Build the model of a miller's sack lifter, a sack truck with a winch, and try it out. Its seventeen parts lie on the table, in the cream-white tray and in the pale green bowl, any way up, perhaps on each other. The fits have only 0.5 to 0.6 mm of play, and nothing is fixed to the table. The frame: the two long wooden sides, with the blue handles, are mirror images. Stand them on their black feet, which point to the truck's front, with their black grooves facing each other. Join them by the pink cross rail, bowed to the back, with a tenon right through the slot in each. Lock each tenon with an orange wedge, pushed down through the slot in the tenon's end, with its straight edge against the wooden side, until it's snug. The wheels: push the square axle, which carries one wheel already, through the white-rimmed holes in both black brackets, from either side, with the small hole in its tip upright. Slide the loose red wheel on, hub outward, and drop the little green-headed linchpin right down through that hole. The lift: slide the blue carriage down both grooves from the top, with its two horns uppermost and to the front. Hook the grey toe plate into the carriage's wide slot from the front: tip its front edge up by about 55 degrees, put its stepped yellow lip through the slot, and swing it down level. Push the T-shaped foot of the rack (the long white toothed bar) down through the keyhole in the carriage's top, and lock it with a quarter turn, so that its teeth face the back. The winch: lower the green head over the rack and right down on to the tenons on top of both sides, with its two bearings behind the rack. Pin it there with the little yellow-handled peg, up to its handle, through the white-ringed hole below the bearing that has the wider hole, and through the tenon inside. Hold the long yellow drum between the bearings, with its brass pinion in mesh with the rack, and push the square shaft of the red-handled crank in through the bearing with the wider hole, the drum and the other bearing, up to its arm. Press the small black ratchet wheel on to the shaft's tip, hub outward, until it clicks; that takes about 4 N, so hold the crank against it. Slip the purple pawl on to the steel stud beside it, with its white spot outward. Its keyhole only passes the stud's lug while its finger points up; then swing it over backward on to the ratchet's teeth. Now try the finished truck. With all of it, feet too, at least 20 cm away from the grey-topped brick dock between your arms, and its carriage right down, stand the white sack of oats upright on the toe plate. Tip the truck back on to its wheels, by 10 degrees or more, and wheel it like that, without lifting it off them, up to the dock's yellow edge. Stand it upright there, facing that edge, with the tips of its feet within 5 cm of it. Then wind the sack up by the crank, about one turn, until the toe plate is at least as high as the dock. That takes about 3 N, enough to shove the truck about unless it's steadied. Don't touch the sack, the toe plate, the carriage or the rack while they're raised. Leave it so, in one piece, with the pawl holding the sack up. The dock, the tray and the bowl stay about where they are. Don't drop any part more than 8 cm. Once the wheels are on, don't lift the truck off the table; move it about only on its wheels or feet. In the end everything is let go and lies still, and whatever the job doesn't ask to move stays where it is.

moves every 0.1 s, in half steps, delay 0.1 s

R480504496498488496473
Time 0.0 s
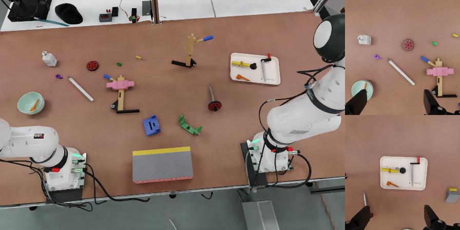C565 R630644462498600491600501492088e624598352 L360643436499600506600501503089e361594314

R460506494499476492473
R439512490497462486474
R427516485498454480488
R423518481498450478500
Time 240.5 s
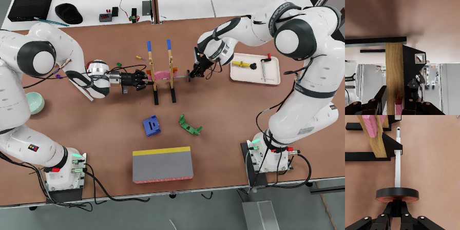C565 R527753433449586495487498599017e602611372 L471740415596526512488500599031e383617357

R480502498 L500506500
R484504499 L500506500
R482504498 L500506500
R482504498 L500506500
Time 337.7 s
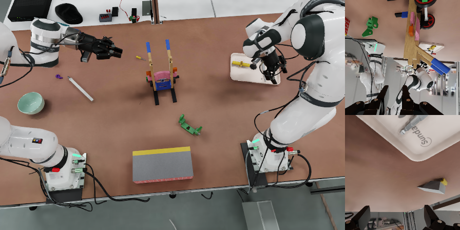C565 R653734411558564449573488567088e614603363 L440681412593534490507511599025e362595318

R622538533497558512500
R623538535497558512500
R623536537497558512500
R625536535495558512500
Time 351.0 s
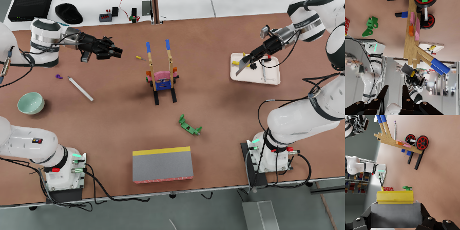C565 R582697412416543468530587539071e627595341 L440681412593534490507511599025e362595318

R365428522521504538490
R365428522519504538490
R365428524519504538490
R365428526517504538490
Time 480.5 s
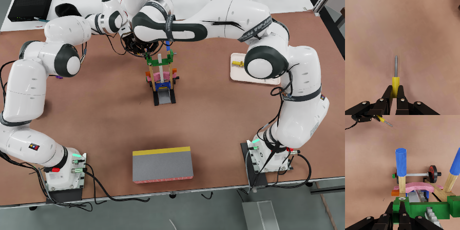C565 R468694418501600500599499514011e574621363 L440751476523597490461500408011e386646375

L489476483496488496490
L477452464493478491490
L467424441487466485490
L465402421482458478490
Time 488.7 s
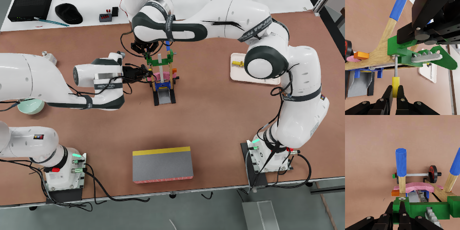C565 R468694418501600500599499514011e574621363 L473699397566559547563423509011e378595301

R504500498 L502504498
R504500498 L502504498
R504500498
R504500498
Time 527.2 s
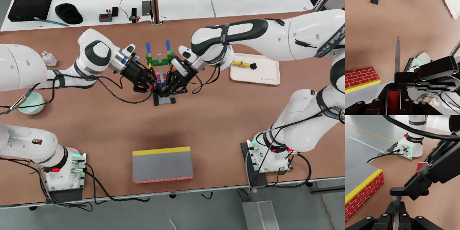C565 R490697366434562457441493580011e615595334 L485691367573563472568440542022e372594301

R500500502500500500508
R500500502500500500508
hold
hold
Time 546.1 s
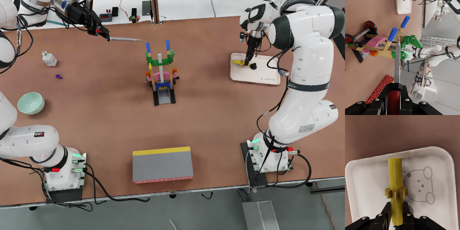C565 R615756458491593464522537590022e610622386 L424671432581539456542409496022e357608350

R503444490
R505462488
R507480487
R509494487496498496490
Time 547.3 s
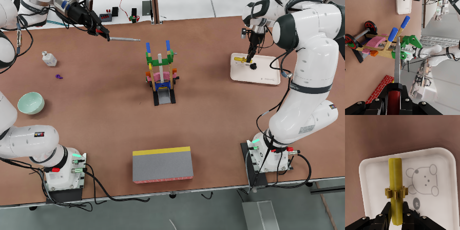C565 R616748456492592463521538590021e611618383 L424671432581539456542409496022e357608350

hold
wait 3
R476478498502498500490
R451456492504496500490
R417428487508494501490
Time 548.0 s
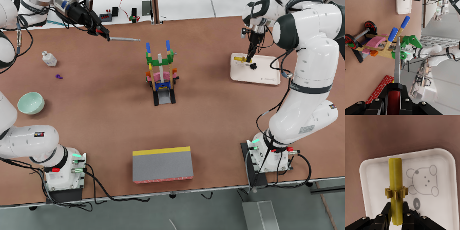C565 R615747457492593463521538590021e611617382 L424671432581539456542409496022e357608350

R395408481510492499490
R384400474512490501490
R380400469512490501490
R380406467512490501490
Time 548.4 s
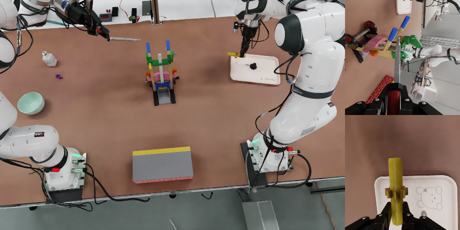C565 R599734456495594467518534593021e608611374 L424671432581539456542409496022e357608350

R384410470510490501490
R384416472510490501490
R384418476510490501490
R383420480510488501490
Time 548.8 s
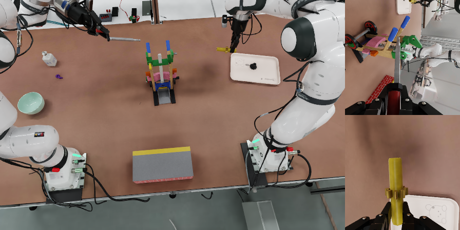C565 R581719452496596472513528595021e607605364 L424671432581539456542409496022e357608350

R381418481510488499490
R379418487510490499490
R376418491512490499490
R374420493512490499490
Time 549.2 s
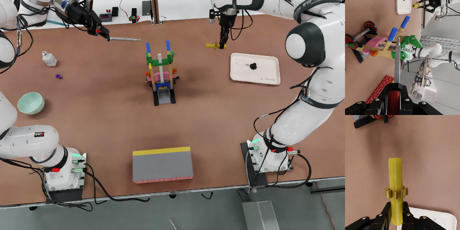C565 R563707448498597477508523597021e606602358 L424671432581539456542409496022e357608350

R372422493510488499490
R370424490510488499490
R368426492510488499490
R364430494510490499490
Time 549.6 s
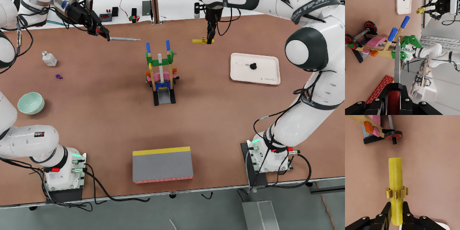C565 R544694444500598483502517598021e603602355 L424671432581539456542409496022e357608350

R362436496510490499490
R356444499510490499490
R351454501508488499490
R349468501508488499490
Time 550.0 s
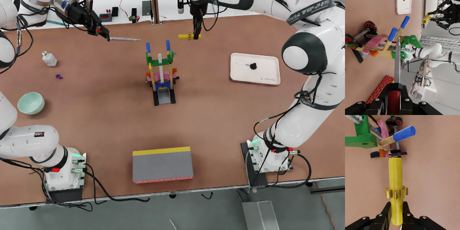C565 R525682439501599489497511599021e599603354 L424671432581539456542409496022e357608350

R349478501508490499490
R361496500508490499490
R374508499506492499490
R390522498504492498490
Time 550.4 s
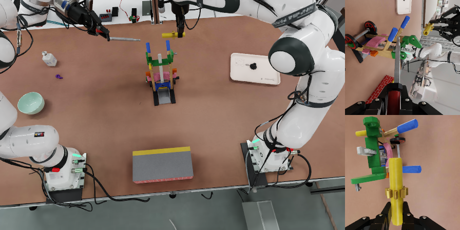C565 R506676435502600494492506600021e591607356 L424671432581539456542409496022e357608350

R402530497504492498490
R422544497504494500490
R440554497504494500490
R454560496504494502490
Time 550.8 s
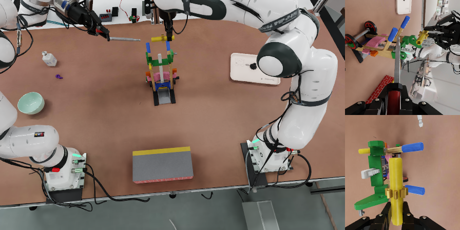C565 R495679432504600496489504599021e584611358 L424671432581539456542409496022e357608350

R460562498504496502490
R470558497
R476554496
R480550494
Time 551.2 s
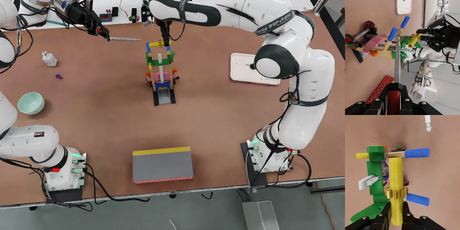C565 R492685430505600498488503599021e582612358 L424671432581539456542409496022e357608350

R482546494
R484536497
R484524499
R486516501
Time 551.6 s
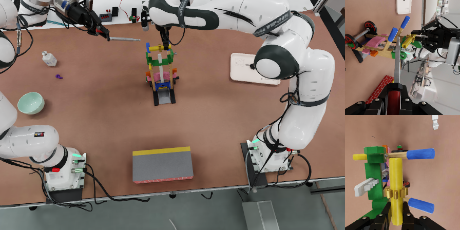C565 R491690429505600497488503599021e582612358 L424671432581539456542409496022e357608350

R486512503501498506490
R486512503501498506490
R486512503
R490510499
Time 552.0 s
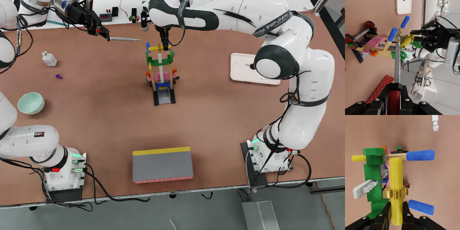C565 R490690429504600498488502599021e582612357 L424671432581539456542409496022e357608350

R494506499
hold
hold
R502498502
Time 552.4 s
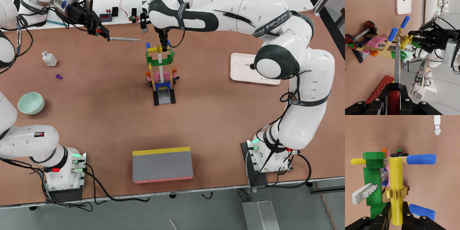C565 R489692429503600498487502599021e582612358 L424671432581539456542409496022e357608350

hold
hold
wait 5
L497514490499502492490
L492528477495506484490
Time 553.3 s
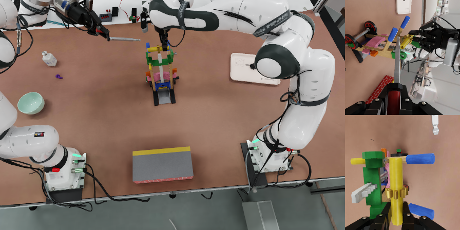C565 R489691429502600498487502599021e582612358 L424671432581539456542409496022e357608350

L483548460493510471490
L474562450489514461490
L477548460491512467490
L476548460491512465490
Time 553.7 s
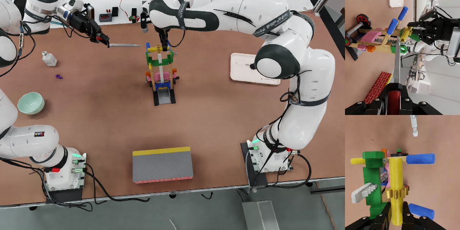C565 R489691429502600498487502599021e582612358 L422678426583527451530405497022e356610353

L477542460491512465490
L483532462493510467490
L495530465493510469490
L503526470493510471490
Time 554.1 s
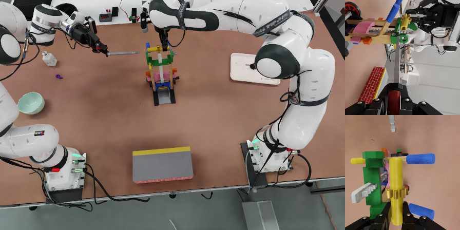C565 R489691429502600498487502599021e582612358 L419686420583512445514401500022e353616359

L508520473494510473490
L510514479494508477490
L513502489497504484490
L514494497499504490490
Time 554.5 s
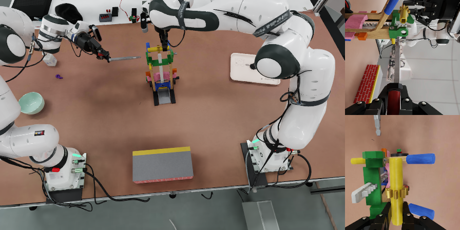C565 R489691429502600498487502599021e582612358 L421692416581501442503400503022e352621364

L514486501499502492490
L516484503501502494490
L516486505
L518490506
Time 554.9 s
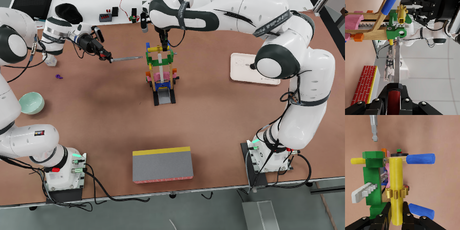C565 R489691429502600498487502599021e582612358 L423691416581498442500400503022e352622365

L514492505
L509496507
L507498507
L505498507
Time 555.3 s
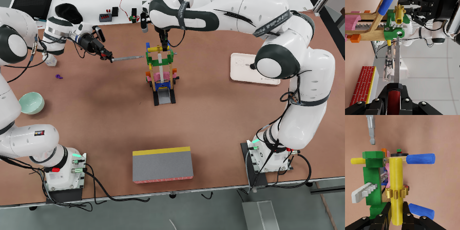C565 R489691429502600498487502599021e582612358 L425691416581497441499400503022e353622365

L505498507
L505498507
L503498506
L501498506
L497498506
L496498504
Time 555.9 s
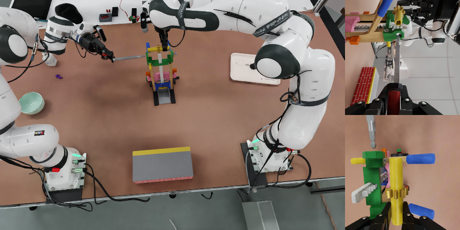C565 R489691429502600498487502599021e582612358 L426690416581497441498400502022e353622365

L494500501
hold
hold
L500500496
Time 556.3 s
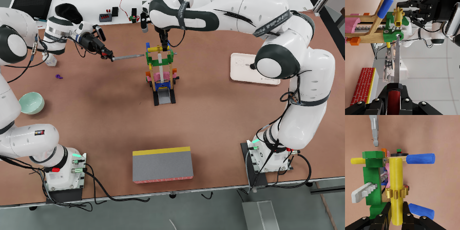C565 R489691430502600498487502599021e582612358 L425690417581497442498400503022e352623366

L500500496
L500500496
L498502496
L498502496
L498502496
R500500496 L498502496
R501500492 L498502496
R501498490 L498502496
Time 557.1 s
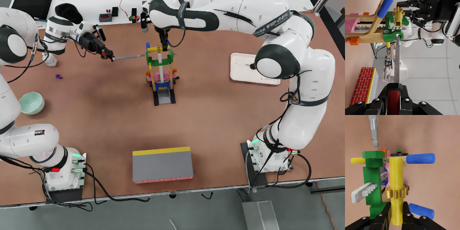C565 R489691429502600498487502599021e582612358 L425690417581497441498400503022e352623366

R501498488500498500490 L498502496
R501498490 L498502496
R501500494 L498502496
hold
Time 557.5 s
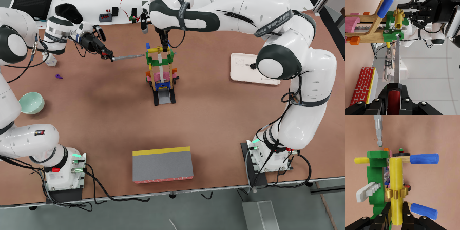C565 R490691428503600498486502599021e583612357 L425690417581497441498400503022e352623366

hold
hold
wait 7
R498500500
R500498498
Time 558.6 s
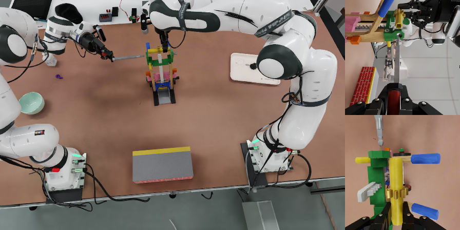C565 R490691427503600498486502599022e583611357 L425690417581497441499400503022e352623366

R500498496
R501498494
R501498492
R501500492
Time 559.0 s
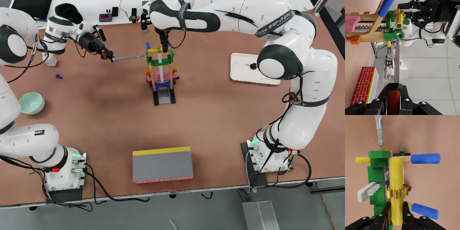C565 R490691427503600498486502599022e583611357 L425690417581497441499400503022e352623366

R501500490
R501500490
R501498488
R501498488
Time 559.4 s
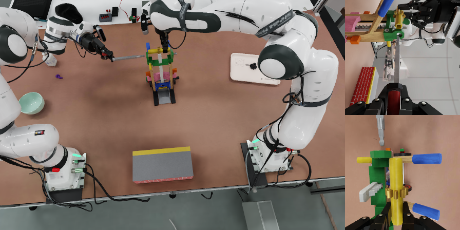C565 R490691427502600498486502599022e584611356 L425690417581497441499400503022e352623366

R501498488
R501498488
R501500490
R501500492
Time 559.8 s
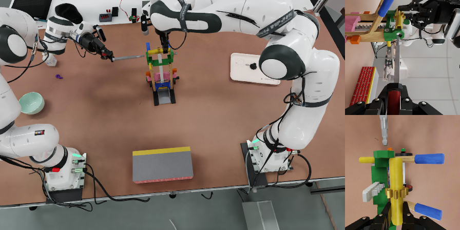C565 R490691426502600498485502599022e584610355 L425690417581497441499400503022e352623366

R501500494
R500498496
R500498496
R500498496
R500498496
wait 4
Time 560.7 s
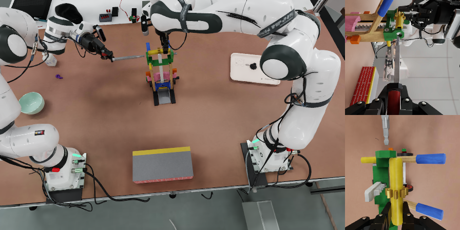C565 R490691425502600498485502599022e584610355 L425690417581497441499400503022e352623365

hold
hold
hold
hold
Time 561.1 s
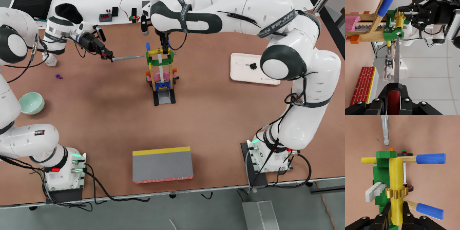C565 R490691425502600498486502599022e584610355 L425690417581497441499400503022e352623365

R500500496
R503500492
R503500488
R505500484
R505500484
R503500484
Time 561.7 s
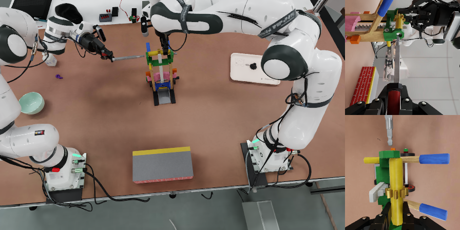C565 R490691423503600498486503599022e585609354 L425690417581497441499400503022e352623365

R503500490
R500500496
hold
hold
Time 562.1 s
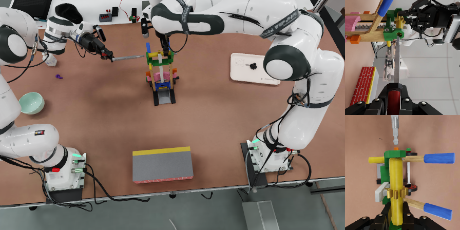C565 R491691421503600497486503599022e586608354 L425690417581497441499400503022e352623365

hold
L504500502498502500490
L508498503
L512498501496502500490
L514498503
L512498503
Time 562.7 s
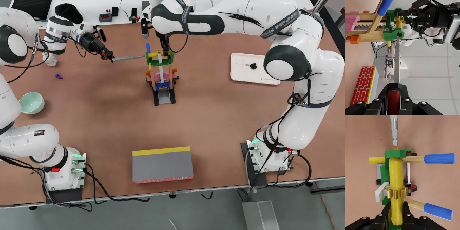C565 R491691421502600498486503599022e586608353 L426690416580497440499400503022e352623365

L510498505
L507498507
L505498509
L505498509
L505498509
L505498509
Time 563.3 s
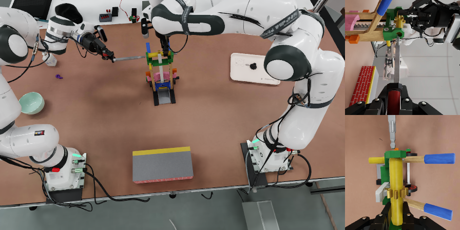C565 R490691421502600498486503599022e586608353 L426690416580497440499400503022e353623365

L505498509
L505498509
L503498510
L503496514
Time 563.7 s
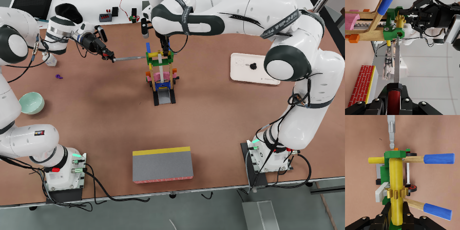C565 R490691421502600498486502599022e586608353 L427690416580497440500400504022e353623366

L501496514
L501496510
L499496506
L500496504
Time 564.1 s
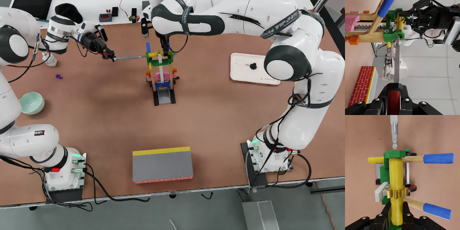C565 R491691421502600498486502599022e586608353 L427690417580497440500400504022e353623366

L500496504
L500496504
L498498502
L498498502
hold
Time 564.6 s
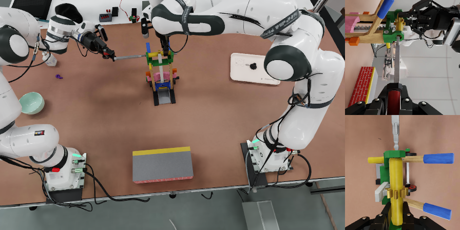C565 R491691421502600498486502599022e586608353 L427690417580496440499400505022e353624366

L500498500
L502498500
L504498500
L504498500
L506498501
L506500501
L508500501
L508502501
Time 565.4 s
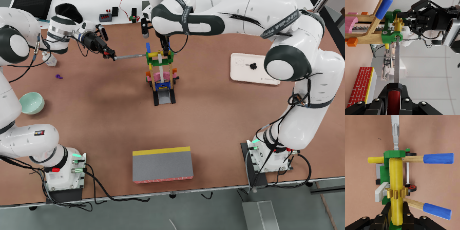C565 R491691421502600498486502599022e586608353 L428689418580496440498400505022e353624367

L508502501
L508502501
L510504501
L510504501
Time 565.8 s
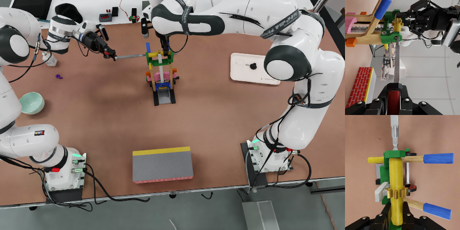C565 R491691421502600498486502599022e586608353 L429689417580495440498400505022e353624367

L512504501
L512504503
L514504503
L514504503
L514504503
L514504501
L512504501
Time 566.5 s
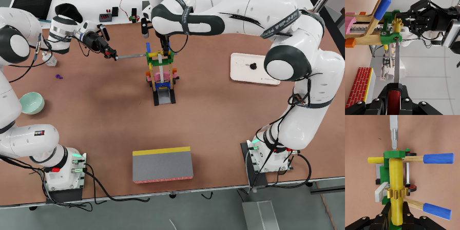C565 R491691421502600498486502599022e586608353 L430689417580495440498400506022e353624367

L510504501
L508504501
L508504501
L506502501
hold
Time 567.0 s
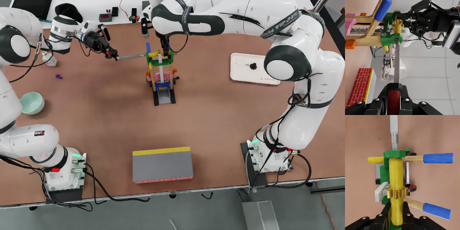C565 R491691421503600498486502599022e586608353 L431689418580496440498400505022e354624367

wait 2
L496500500
L496500500
L502502500
L506502501502500500490
L512502501
L516502501
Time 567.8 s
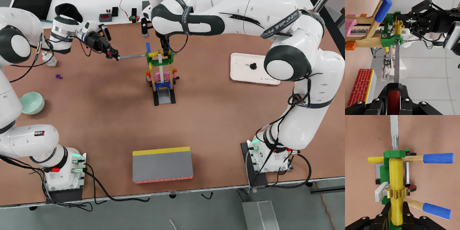C565 R491691421503600498486502599022e586608353 L432690418580496440499400505022e354624367

L520502500
L522502500
L522502500
L522502502
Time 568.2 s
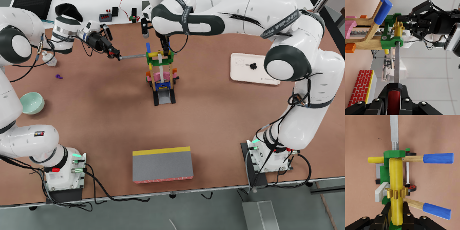C565 R491691421503600498486502599022e586608353 L434690418580496440499400504022e355624367

L516502501
L510502501
L506502503
L504502502
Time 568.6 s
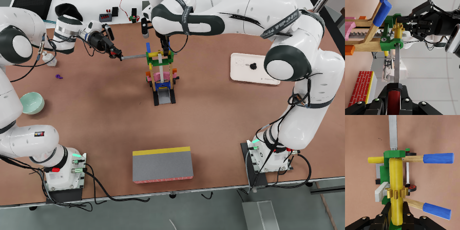C565 R491691421503600498486502599022e586608353 L436690418580497440499400504022e356624367

L504502502
L504502502
L502502502
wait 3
L502502500
